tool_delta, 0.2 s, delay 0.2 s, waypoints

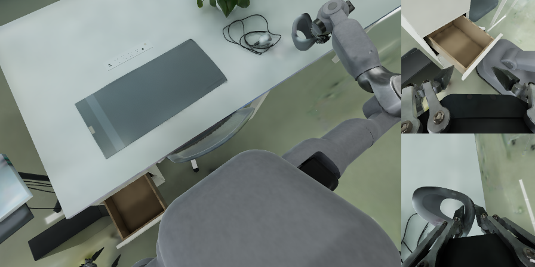R 555 778 732, 33 83 44, 59 19 -79, 26. L -402 1025 -230, 29 73 62, 95 -14 -28, 88. Camera 915, 0 95 31, 100 0 0

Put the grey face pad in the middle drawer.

R502501490500501500474 L530496475500501500500
